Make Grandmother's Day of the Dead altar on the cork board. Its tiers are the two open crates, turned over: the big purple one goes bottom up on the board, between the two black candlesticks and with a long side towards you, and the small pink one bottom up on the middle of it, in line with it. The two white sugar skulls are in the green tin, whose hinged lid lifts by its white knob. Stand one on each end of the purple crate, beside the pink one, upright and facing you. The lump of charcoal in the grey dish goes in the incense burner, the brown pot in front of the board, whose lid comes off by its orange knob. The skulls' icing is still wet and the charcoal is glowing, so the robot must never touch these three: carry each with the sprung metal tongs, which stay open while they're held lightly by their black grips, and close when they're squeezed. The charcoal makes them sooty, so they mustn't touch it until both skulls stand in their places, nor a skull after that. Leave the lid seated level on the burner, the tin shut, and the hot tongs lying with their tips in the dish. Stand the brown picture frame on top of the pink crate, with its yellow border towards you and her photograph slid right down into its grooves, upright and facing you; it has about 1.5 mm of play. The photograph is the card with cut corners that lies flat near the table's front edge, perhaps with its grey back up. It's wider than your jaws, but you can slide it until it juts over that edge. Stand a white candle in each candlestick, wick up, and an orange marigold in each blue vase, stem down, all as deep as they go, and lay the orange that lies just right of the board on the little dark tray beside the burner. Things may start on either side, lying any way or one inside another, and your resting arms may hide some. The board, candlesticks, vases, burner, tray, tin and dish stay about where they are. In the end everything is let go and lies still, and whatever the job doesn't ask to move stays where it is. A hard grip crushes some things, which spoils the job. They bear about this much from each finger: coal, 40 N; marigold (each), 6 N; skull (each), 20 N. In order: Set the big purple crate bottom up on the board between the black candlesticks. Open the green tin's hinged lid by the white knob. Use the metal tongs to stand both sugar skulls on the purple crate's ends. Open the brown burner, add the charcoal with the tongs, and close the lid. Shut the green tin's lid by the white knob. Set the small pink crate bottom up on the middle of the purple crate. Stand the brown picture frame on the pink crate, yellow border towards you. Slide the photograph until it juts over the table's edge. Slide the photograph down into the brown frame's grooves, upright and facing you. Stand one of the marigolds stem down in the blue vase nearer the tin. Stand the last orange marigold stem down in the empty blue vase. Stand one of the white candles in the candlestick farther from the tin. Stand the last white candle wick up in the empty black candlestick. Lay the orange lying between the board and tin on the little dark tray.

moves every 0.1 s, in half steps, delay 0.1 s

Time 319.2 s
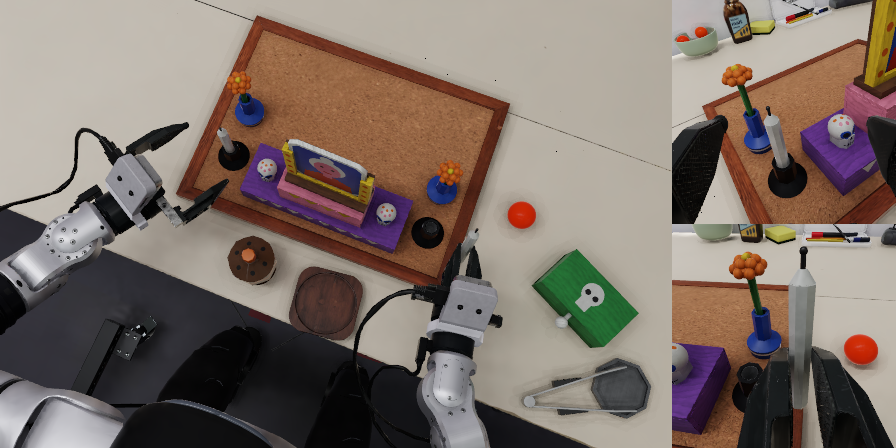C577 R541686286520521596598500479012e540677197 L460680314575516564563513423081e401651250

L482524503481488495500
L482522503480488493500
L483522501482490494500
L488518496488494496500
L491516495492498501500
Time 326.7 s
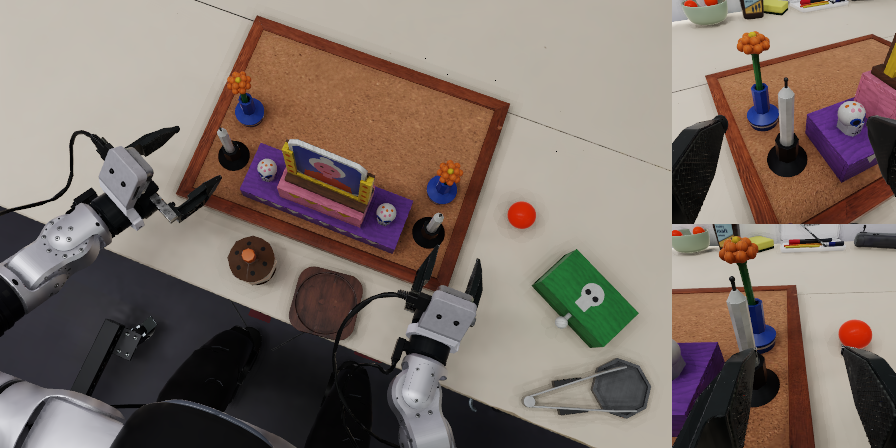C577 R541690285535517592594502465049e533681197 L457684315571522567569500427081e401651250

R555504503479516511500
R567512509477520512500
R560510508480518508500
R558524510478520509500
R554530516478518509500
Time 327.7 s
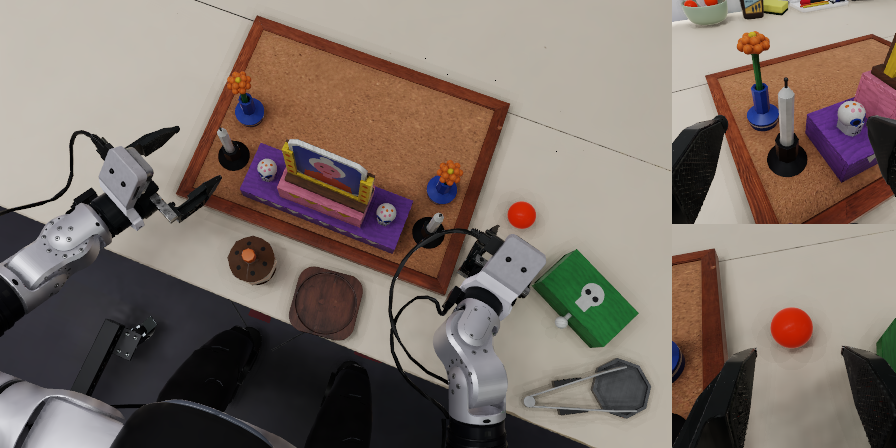C577 R559698292549546574583502444049e538679213 L457684315571522567569500427081e401651250

R509516511494506500500
R507510512496506500500
R506510510496506500500
R506508510
R507506512498504501500
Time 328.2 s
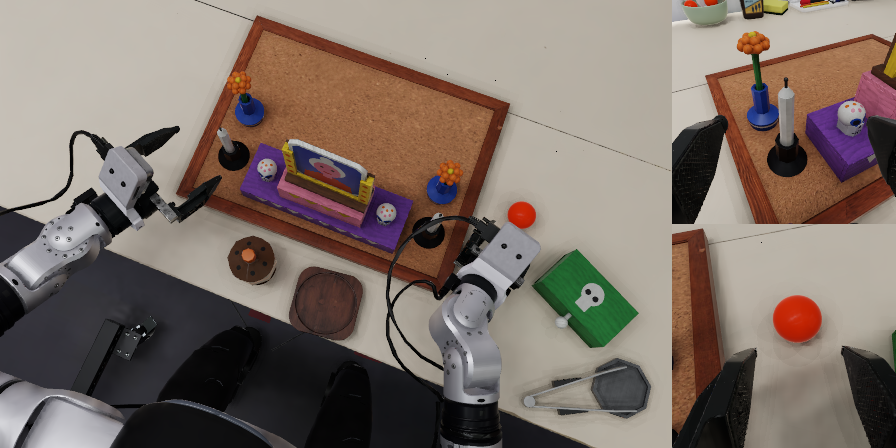C577 R559701294551550570581500441049e536680217 L457684315571522567569500427081e401651250

R506502510
R503498507
R503494503
R503492503
R504492505
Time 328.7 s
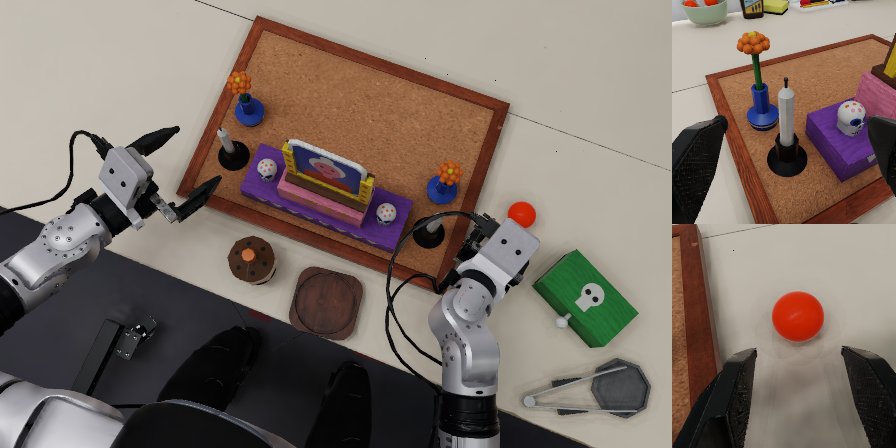C577 R560703294551551569580500440049e536679218 L457684315571522567569500427081e401651250

R504492505
R503494503
R503496501
R503496501
R503496501
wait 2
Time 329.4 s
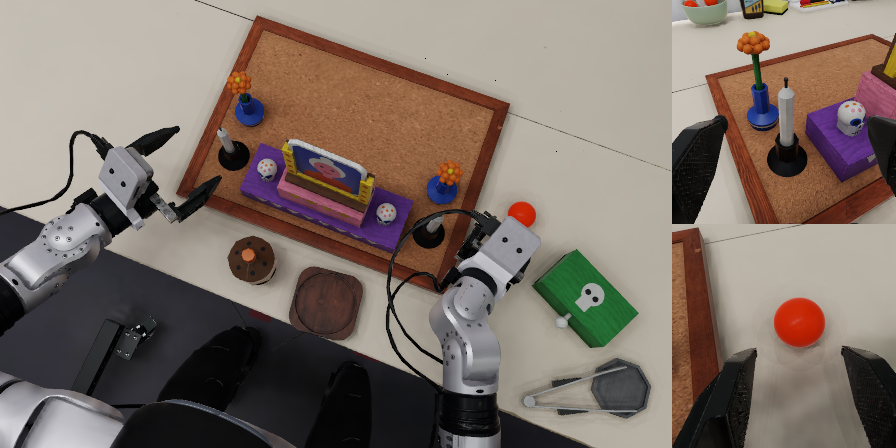C577 R560702295551550569580500440049e536679219 L457684315571522567569500427081e401651250

hold
R512510512499500498512
R520520522499500498512
R523526525497502499507
R511522517
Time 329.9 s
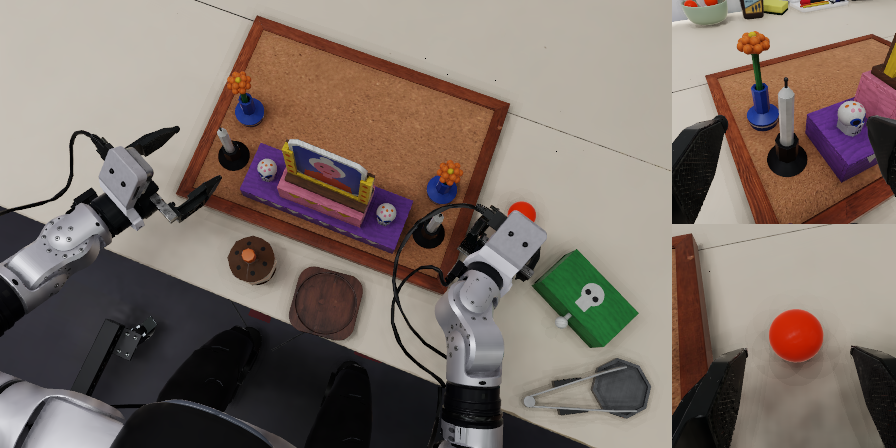C577 R563704298552550569580500440061e536678221 L457684315571522567569500427081e401651250

R510518513
R507516512
R506514515
R505514513
R505512513
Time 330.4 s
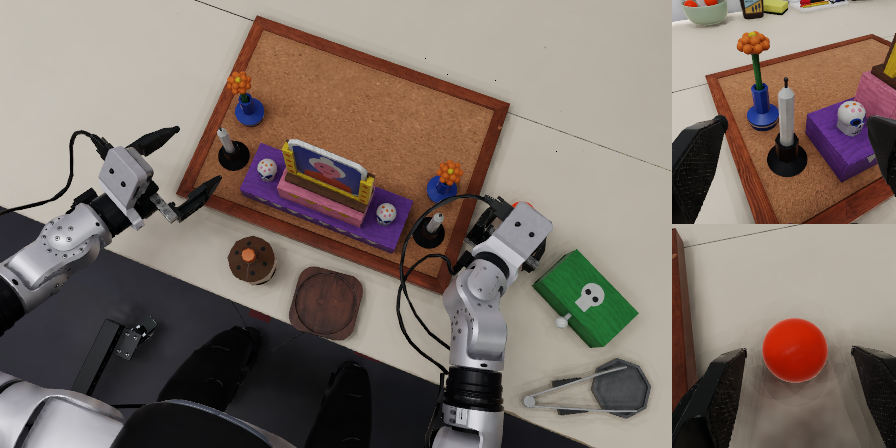C577 R565706300553551568579499439061e536677225 L457684315571522567569500427081e401651250

R505512513
R503510512
R501508508
R498504505
R495502504
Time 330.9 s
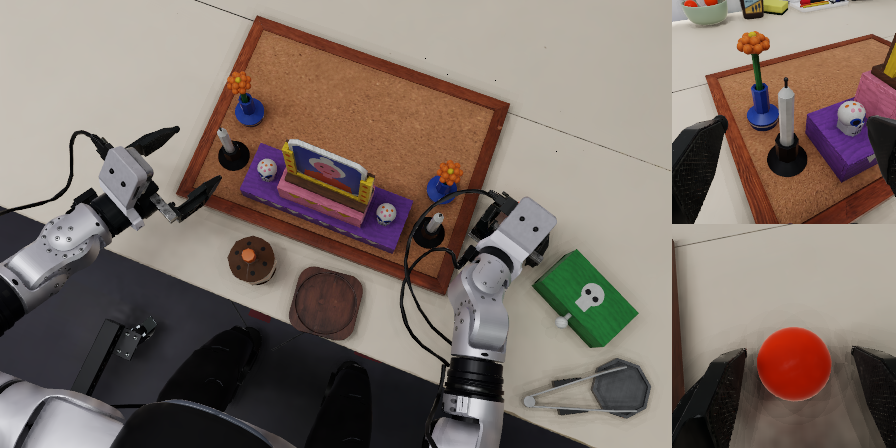C577 R567708302553551568579499439061e536676227 L457684315571522567569500427081e401651250

R493500503
R493500505
R493500505
R495500504
hold
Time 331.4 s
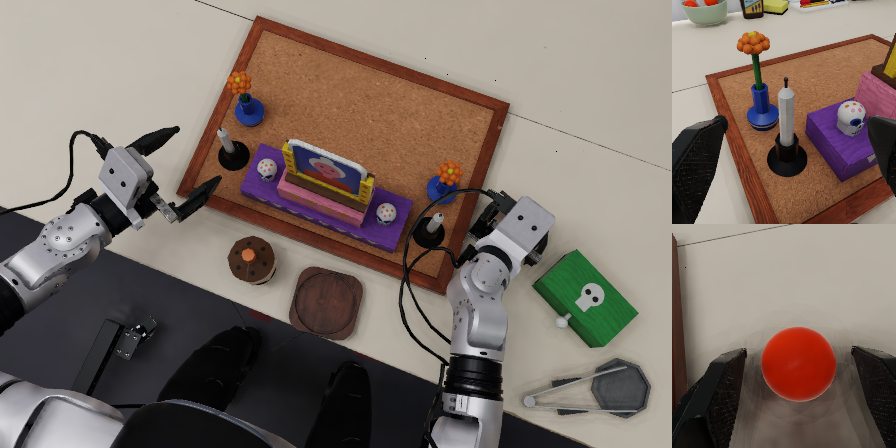C577 R567708303553551568579499439061e535676227 L457684315571522567569500427081e401651250

hold
hold
R500500500500500500494
R500500500500500500494
R500500500500500500489
R500500500500500500489
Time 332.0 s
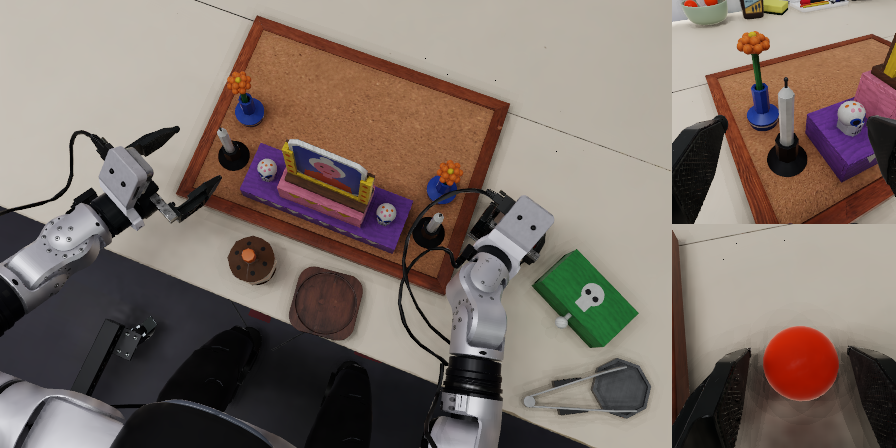C577 R566709303552551568580499439054e535676227 L457684315571522567569500427081e401651250

R500500500500500500489
R500500500500500500489
R500500500500500500489
R500500500500500500489
R500500500500500500489
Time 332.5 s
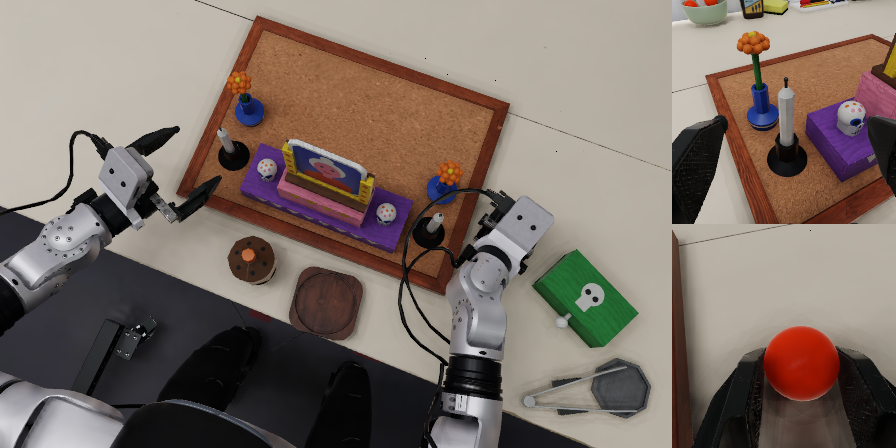C577 R566709303552551568580499439038e535676227 L457684315571522567569500427081e401651250

R500500500500500500489
R500500500500500500494
R500500500500500500494
R500500500500500500494
R500500500500500500504
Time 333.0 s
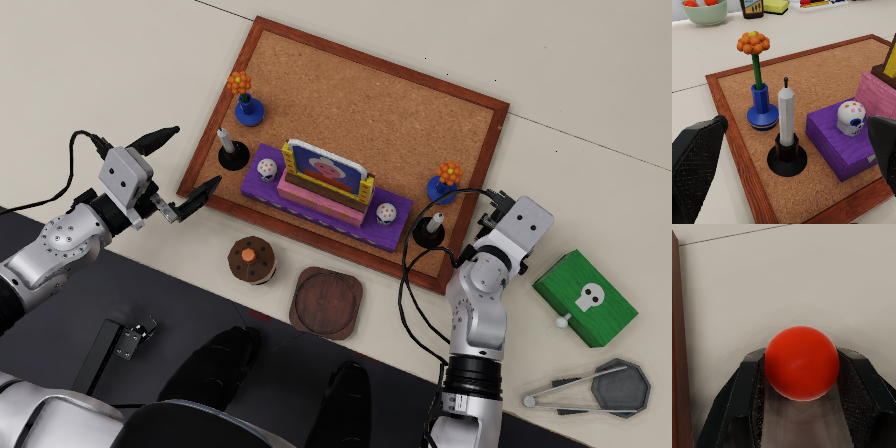C577 R566709303552551568580499439036e536676227 L457684315571522567569500427081e401651250

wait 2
R499472498
R497444499500496500500
R490436496501488502500
R485446491501480502500
R479462485501470502500
R474476480499464503500
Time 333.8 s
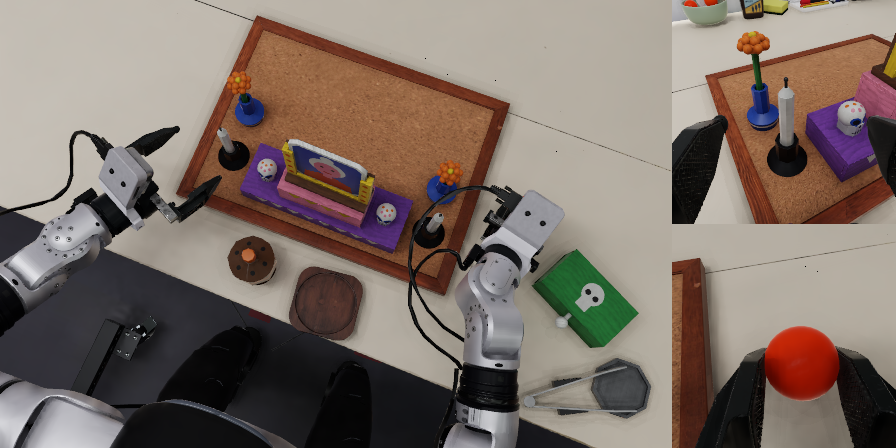C577 R566698302547549573584498446036e540674225 L457684315571522567569500427081e401651250

R469484478500460504500
R465486478500458504500
R461488473500456504500
R458486472500454504500
R451488466500454504500
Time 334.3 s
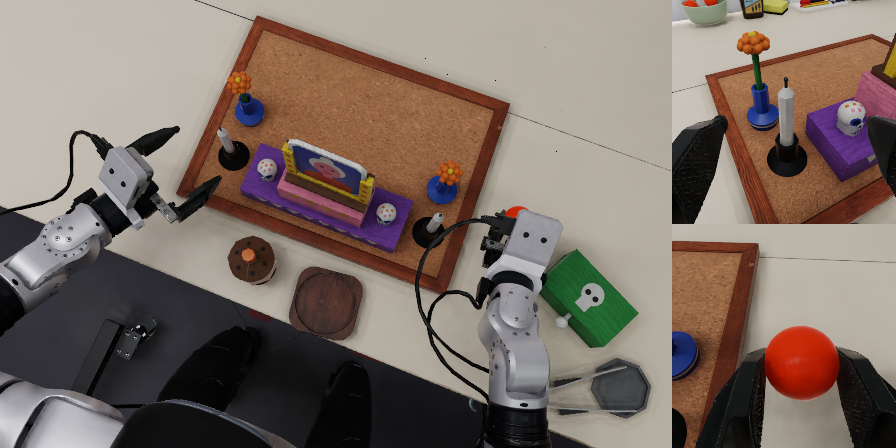C577 R559694297522550584597498475036e546671215 L457684315571522567569500427081e401651250

R445486462502456504500
R436484460502456504500
R433478459503456503500
R430476458503458503500
R430478456503460503500
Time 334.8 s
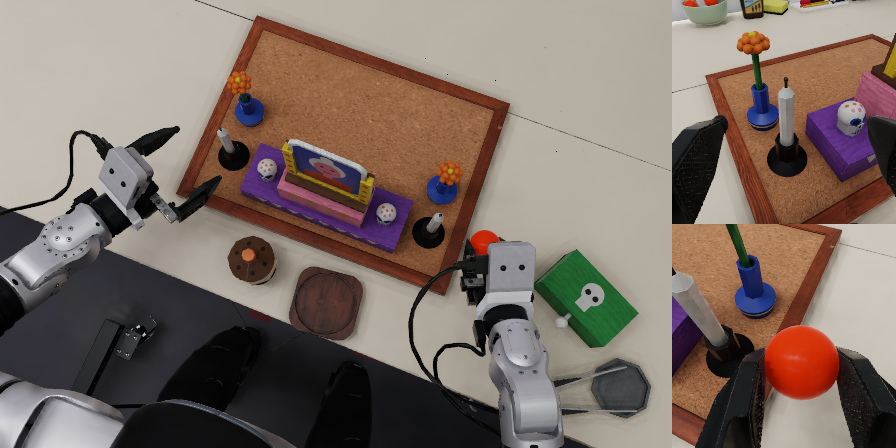C577 R546692289492551586600499510036e550666205 L457684315571522567569500427081e401651250

R451482471503472503500
R449484471503474501500
R443488467503472501500
R450492469500474500500
R448492470500474500500
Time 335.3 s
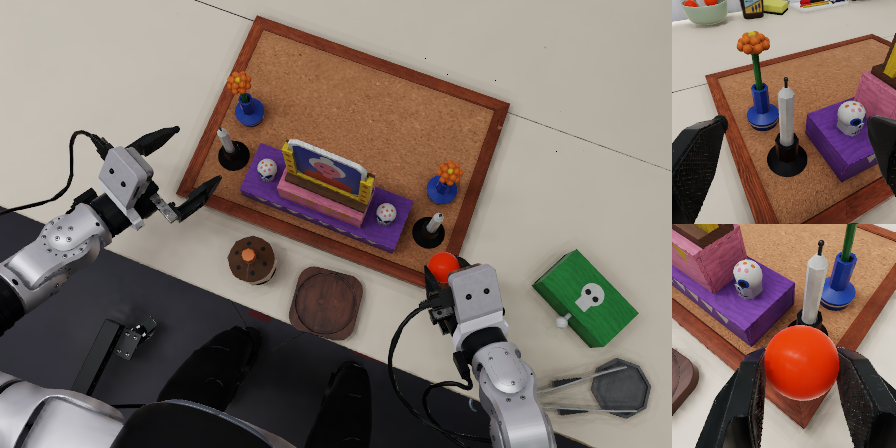C577 R532690281470550581594501534036e551662200 L457684315571522567569500427081e401651250

R441496468500470500500
R444500469500474500500
R440504471500472500500
R433508469498470501500
R439510473498474501500
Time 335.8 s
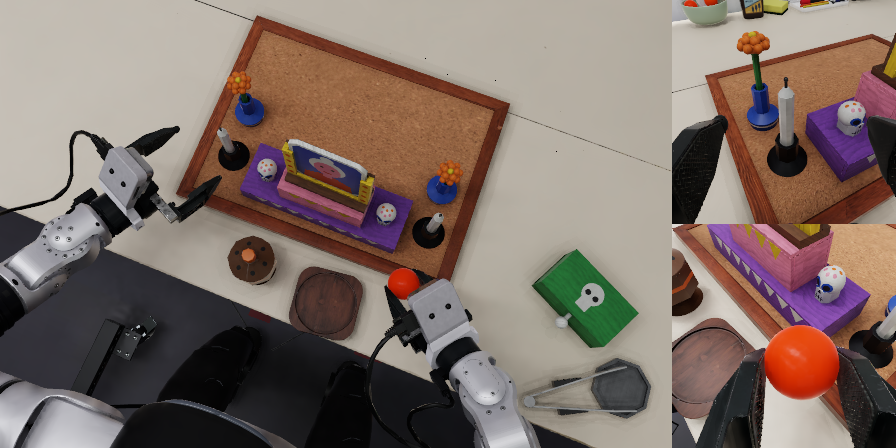C577 R518689276452549573584500554036e551662199 L457684315571522567569500427081e401651250

R437512479498474501500
R430518482498470501500
R444520484497476499500
R449534487496478500500
R452538490496478500500
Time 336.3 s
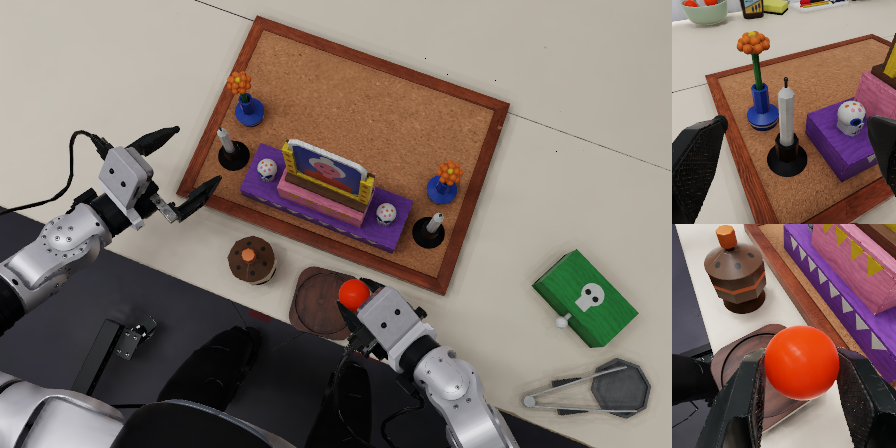C577 R502691272436548560569500573036e550665203 L457684315571522567569500427081e401651250

R465532495497484499500
R479536496497490497500
R484538498497494499500
R486536502498494501500
R494526500
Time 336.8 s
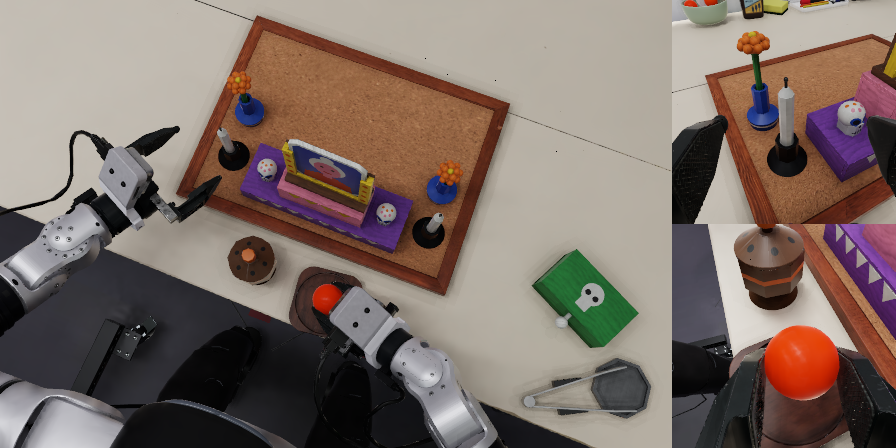C577 R496698272431549553561500579036e548669207 L457684315571522567569500427081e401651250

R500522500
R504520498
R504522498
R503522497
R501522497
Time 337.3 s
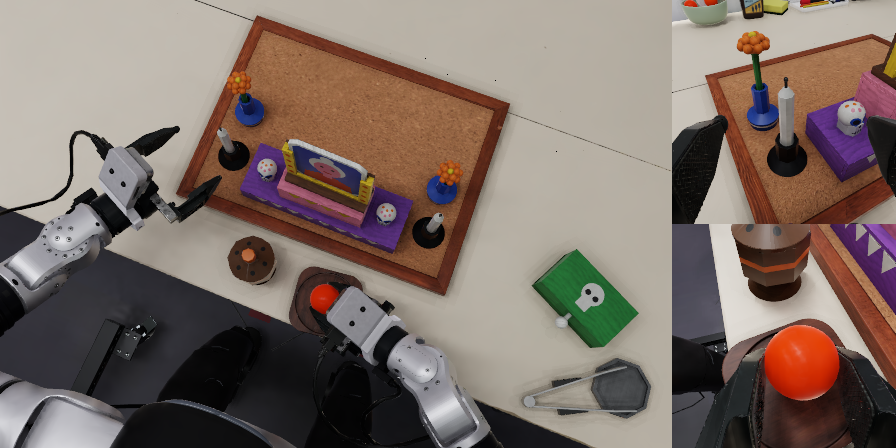C577 R495702272430549552560499580036e547671207 L457684315571522567569500427081e401651250

R501522497
R503518497
R502512495
R502508495
R502506495
